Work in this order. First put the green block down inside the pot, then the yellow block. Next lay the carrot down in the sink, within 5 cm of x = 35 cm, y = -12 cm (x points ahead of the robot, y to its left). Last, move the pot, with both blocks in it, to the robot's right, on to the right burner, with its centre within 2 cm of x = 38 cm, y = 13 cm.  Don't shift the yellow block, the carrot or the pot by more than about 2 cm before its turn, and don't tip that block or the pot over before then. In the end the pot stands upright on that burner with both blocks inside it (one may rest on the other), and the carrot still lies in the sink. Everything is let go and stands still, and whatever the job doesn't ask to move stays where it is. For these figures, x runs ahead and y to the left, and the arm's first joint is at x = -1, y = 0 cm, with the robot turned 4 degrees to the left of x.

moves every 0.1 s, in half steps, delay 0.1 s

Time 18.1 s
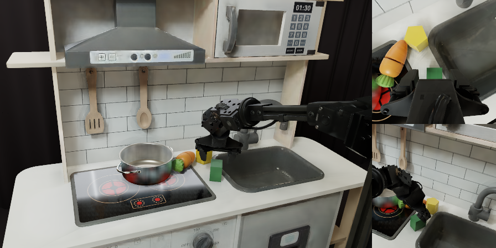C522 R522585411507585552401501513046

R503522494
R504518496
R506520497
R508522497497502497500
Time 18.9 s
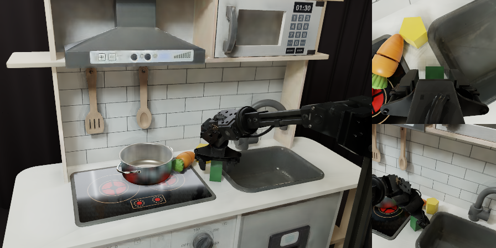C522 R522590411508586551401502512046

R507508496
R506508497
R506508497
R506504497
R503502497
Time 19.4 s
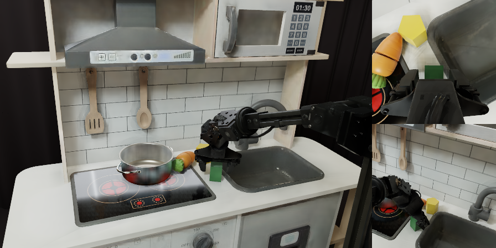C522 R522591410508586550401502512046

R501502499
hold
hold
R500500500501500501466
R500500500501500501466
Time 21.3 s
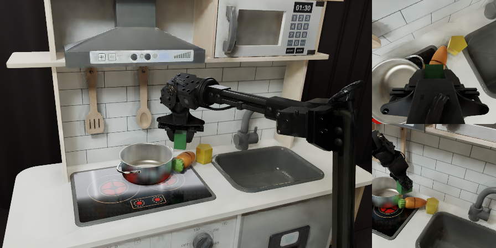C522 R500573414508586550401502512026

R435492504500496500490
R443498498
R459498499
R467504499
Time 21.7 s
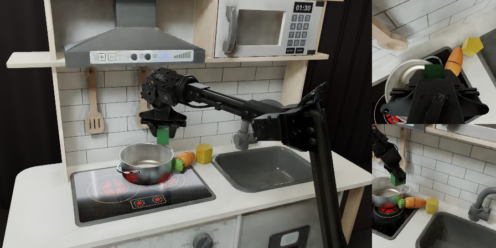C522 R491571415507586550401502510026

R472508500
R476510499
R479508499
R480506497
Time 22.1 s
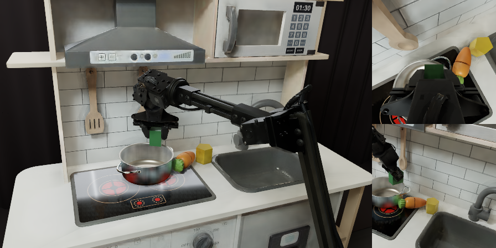C522 R487573416507587550401502510026

R480506497
R480508497
R483504497
R489500497
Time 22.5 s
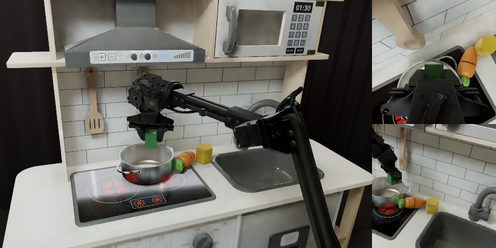C522 R485575416507587549401502510026

R493498496
R494496494
R493494496
R493496496
R494498497
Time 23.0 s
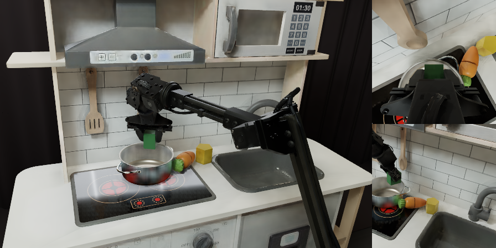C522 R484575416507587550401502510026

hold
hold
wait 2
R497516497500496500490
R496534496
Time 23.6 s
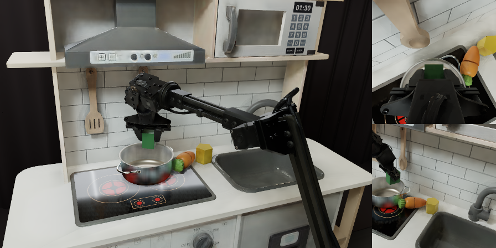C522 R484575416507586550400502510026

R497542494
R499540496
R501524499
R501522499
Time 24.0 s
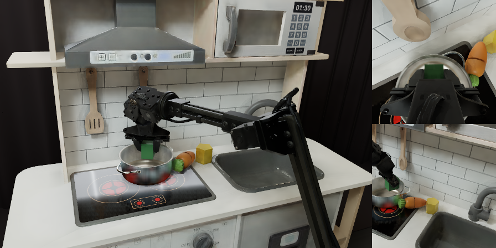C522 R483582415507587550400502509026

R500522500
R501526499
R500516500
R501516499
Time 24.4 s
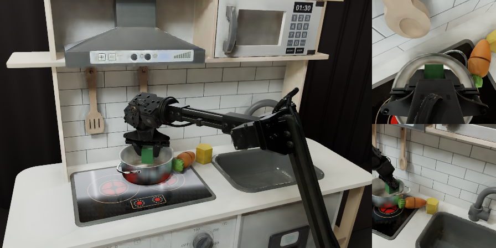C522 R483584415506586550400502509026

R500518500
R501522499
R500522500
R500518500
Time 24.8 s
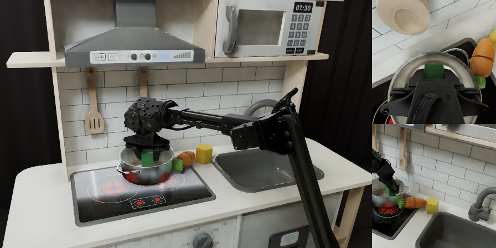C522 R483587415506586550400502509026

R501512499
R501508499
R500506500
R501504501
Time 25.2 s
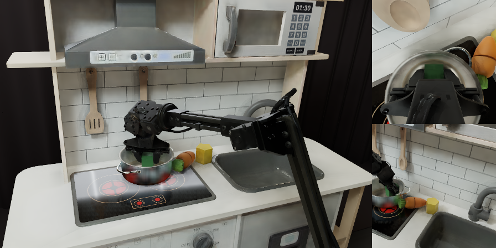C522 R483588415506586550400502509026

R501506499
hold
hold
hold
hold
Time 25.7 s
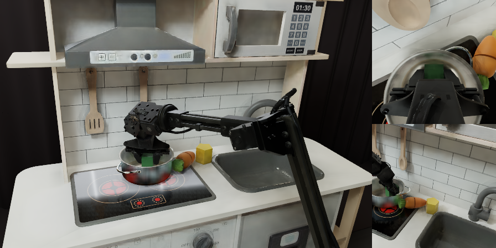C522 R483589415506586550400502509026

hold
R500496500501500499526
R500492503501500499527
R501468493514500505519
R504444484527498512500
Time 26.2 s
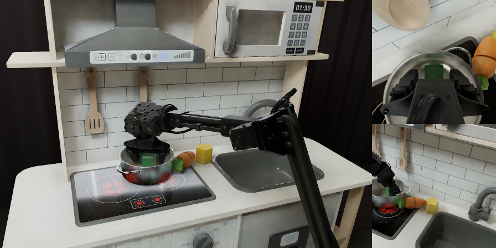C522 R484588416507585553401502510050

R510422479534496517500
R514410477538496518500
R538444498524506515500
R557476516507512515500
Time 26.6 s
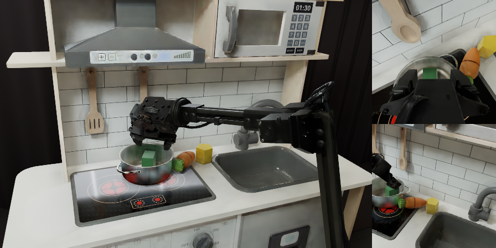C522 R487575412498571571401489508050

R571494530502518513500
R557496528500516508500
R554500528492514506500
R560510530482516504500
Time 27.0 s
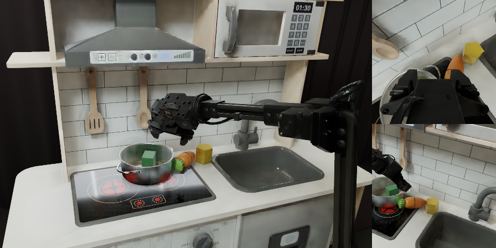C522 R497575417500571570403483517050

R567510534480518503500
R567510537475518500500
R560508533469516498500
R543508525477514497500
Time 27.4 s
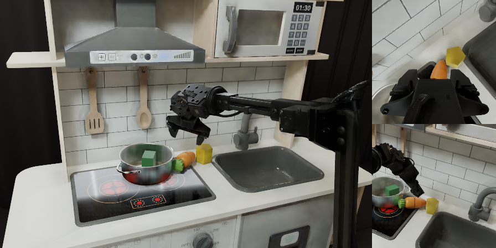C522 R508576422505582556405486528050

R536510521480512497500
R530508518477508497500
R529508519480508497500
R526508517486508497500
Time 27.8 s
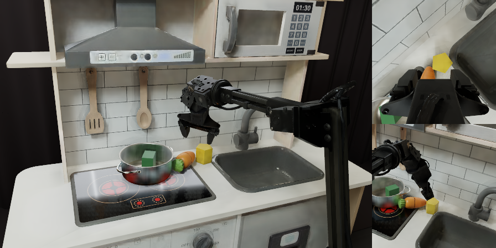C522 R513578426510589545407493536050

R516510513486506497500
R511508511484506499500
R509512514486504497500
R509512514486504497500
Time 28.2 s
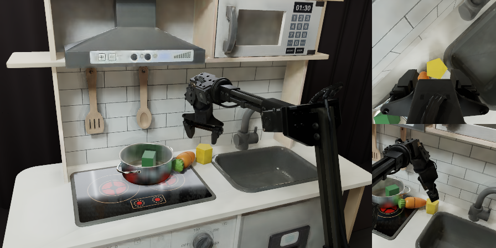C522 R515579428514592537408498540050

R510514513486504497500
R509510511487504499500
R506508506492502500500
R504504501
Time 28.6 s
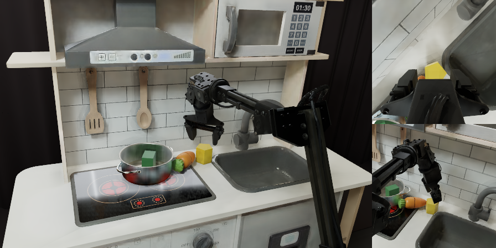C522 R516581430516594530409502542050

R503500503
R504498501
R504498501
hold
hold
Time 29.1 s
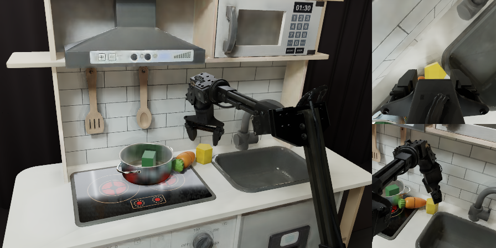C522 R516581430515594530409502542050

hold
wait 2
R503514500
R504526501500502497500
R506520500
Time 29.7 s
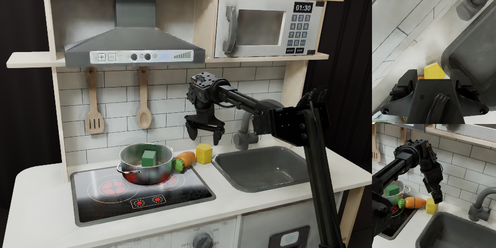C522 R517582430515594529409502541050

R506524500
R503524500
R503524500
R503518500
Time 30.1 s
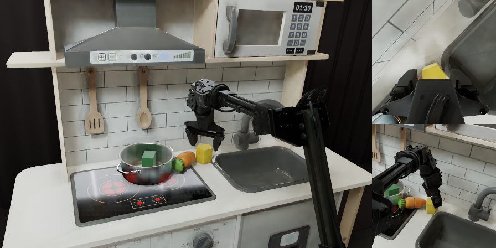C522 R517586430515595528409502541050

R503516500
R501518501
R501520501
R503520500
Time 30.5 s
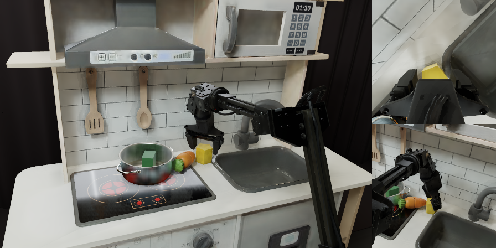C522 R517588430515595528409502541050

R503516500
R503510500
R501506501
R503506500
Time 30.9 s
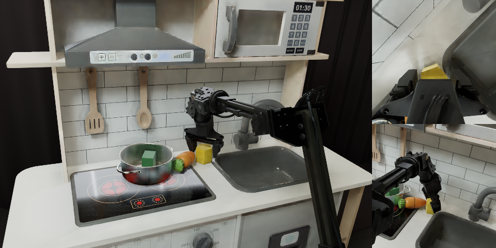C522 R517590430515595528409502541050

R503506500
R503504503
R501502501
hold
hold
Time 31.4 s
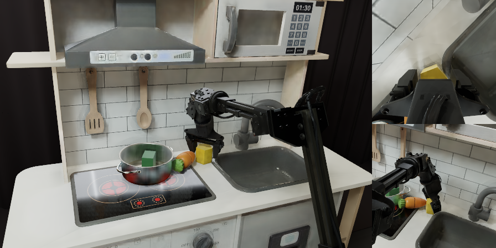C522 R517590430515595528409502542050

hold
R500502500500500500473
R500500500500500500473
R501502499499500499484
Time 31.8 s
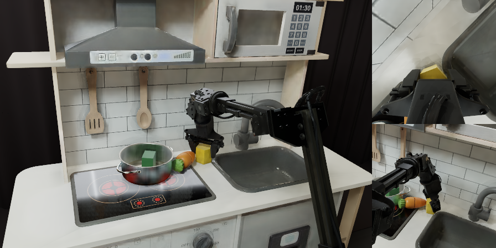C522 R517590430515595529409502542038

R500500497500500500487
R500500500500500500487
R500500500500500500487
R501468490509498503490
R501438482514498505490
R488412466518498507490
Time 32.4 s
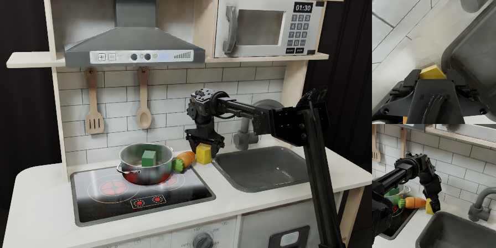C522 R518588428515594530409501542038

R473394457523494508490
R448426453516490507490
R429462453510486504490
R427484457506486500490
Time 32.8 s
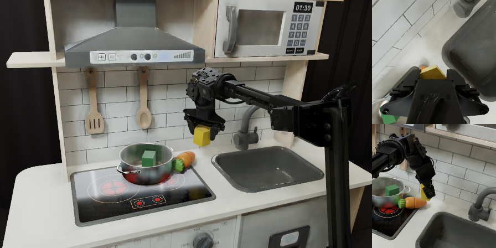C522 R512574422510590542408492539038

R426490459500486497490
R424488457497486497490
R423488461497488500490
R426490464493488499490
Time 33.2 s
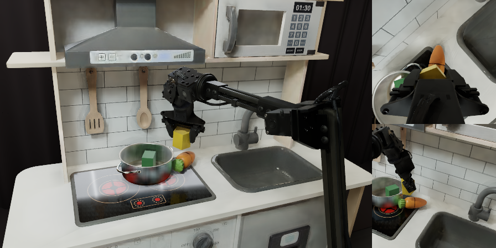C522 R500573414509591541406495533038

R433492468491488497490
R442494471493488499490
R453496474493490499490
R463494478494492500490
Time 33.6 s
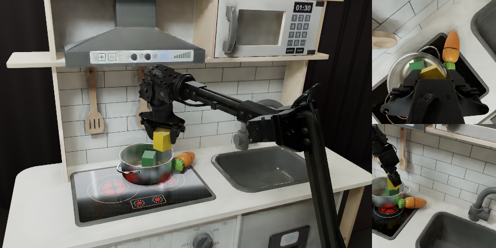C522 R490573410510592537404499529038

R469500483494492500490
R473502485494494500490
R476502485494494500490
R477500486497494500490
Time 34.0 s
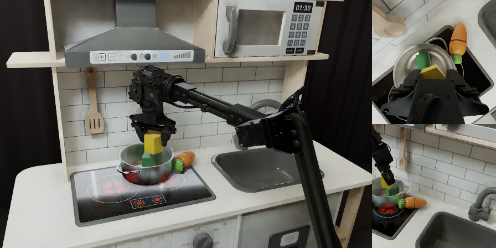C522 R487574408511593534404501527038

R477500486497494500490
R477500486496494501490
R479500485494494500490
R486498489497494500490
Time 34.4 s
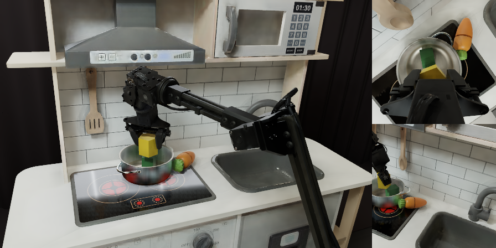C522 R484575407511594532404502526038

R489496492
R491494494
R491494494
R491492494
R491494494
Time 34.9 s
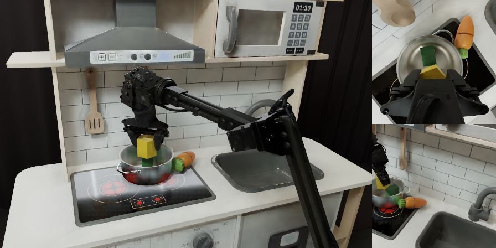C522 R484575406511594531403503525038

R493494496
R496496496
R497498497
hold
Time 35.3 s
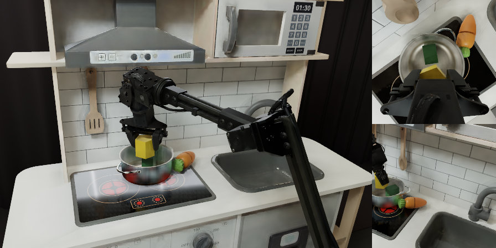C522 R483575406510594531403503524038

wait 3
R499516499
R497532497499500499490
R500538497
R504534499501502499490
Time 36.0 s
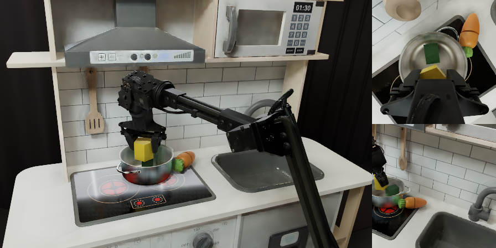C522 R482578405510594531403503522038

R506530500
R506530500
R504516501
R504516499
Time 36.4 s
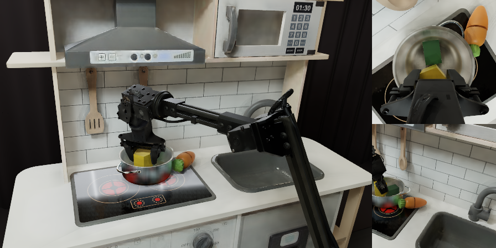C522 R482584405510595531403503522038

R503516500
R503518500
R503518500
R504520501
